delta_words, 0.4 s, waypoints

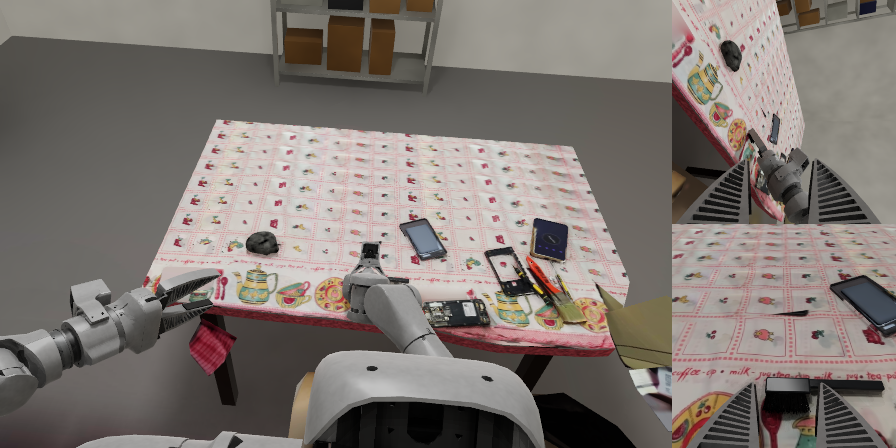R 108 966 800, 7 71 70, 100 -1 -10, 61. L -200 726 568, 64 33 69, 26 -94 21, 60. Camera 988, 3 70 71, 100 -4 0

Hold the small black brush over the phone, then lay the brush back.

R down 1 L up 1 tipaway 0 open 2
